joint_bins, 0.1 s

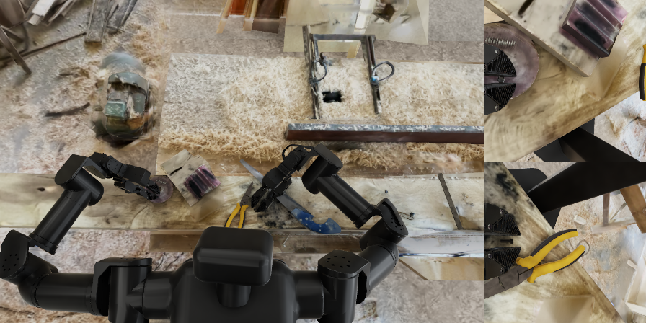R joints -36 -44 53 -101 -6 -3 90, 284 -78 19, -51 49 -71, 70 72 0, 13. L joints -12 71 -24 -108 6 0 -80, 327 281 30, -18 -47 -87, -94 35 0, 7. Camera 11 -5 1263, 33 -2 -94, 0 -100 2

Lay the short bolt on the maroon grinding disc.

124 127 133 129 125 126 126 0 128 128 128 128 128 128 128 48
